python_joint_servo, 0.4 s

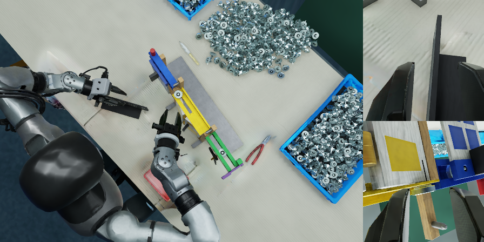R joints -92 -69 80 -42 -66 -1 45, 289 -2 193, 66 54 -53, -51 83 21, 27. L joints -39 102 -83 -15 -65 -31 -23, 217 165 73, 47 -72 -51, -82 -57 4, 30. Camera 201 -133 1013, 11 12 -99, 72 -69 0
right.servo_j([-1.607, -1.204, 1.402, -0.731, -1.150, -0.009, 0.782])
right.gripper.move(0.027)
left.servo_j([-0.680, 1.774, -1.444, -0.261, -1.137, -0.547, -0.399])
left.gripper.move(0.030)

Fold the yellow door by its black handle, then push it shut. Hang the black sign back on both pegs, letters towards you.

right.servo_j([-1.213, -1.439, 1.504, -0.737, -1.651, 0.277, 0.342])
right.gripper.move(0.026)
left.servo_j([-0.693, 1.827, -1.440, -0.230, -1.078, -0.509, -0.469])
